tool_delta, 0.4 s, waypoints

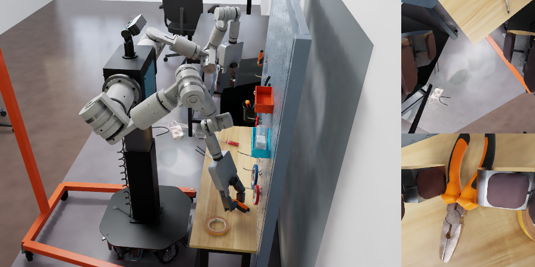R 181 1332 1314, 36 91 -21, -50 -1 -87, 4. L 154 1074 2058, -8 100 0, -73 -6 -68, 102. Camera 1359, 0 56 83, 100 0 0

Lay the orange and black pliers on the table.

R515498476500501501496 L500500500
